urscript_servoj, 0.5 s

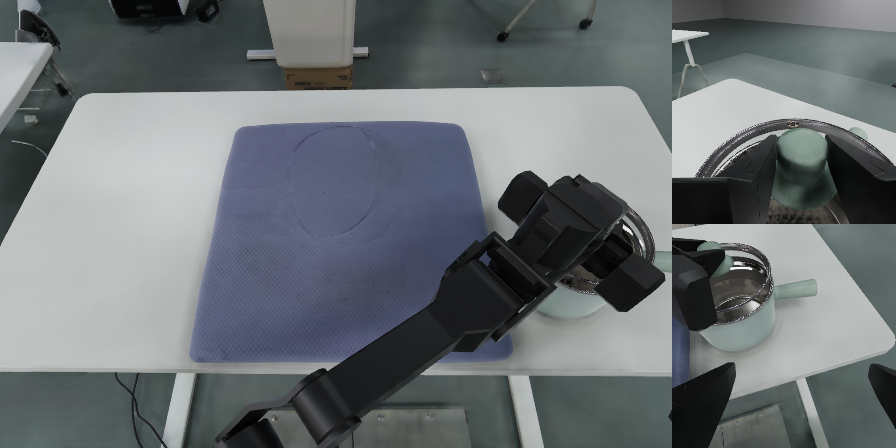R joints -45 48 69 -64 -22 -18, 199 -357 191, 74 -20 -64, -28 -96 -2, 86. L joints -53 132 121 -3 0 0, 406 -297 160, 58 -78 -24, -80 -60 0, 27. Camera 88 17 612, 56 3 -83, 2 -100 -3
servoj([-0.7853, 0.8410, 1.2001, -1.1202, -0.3918, -0.3219]) # right
rq_move(1) # right
servoj([-0.9295, 2.3026, 2.1074, -0.0478, -0.0030, 0.0028]) # left
rq_move(175) # left

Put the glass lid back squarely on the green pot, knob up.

rq_move(0) # right
servoj([-0.9251, 2.3146, 2.0262, 0.0465, -0.0008, 0.0038]) # left
rq_move(255) # left
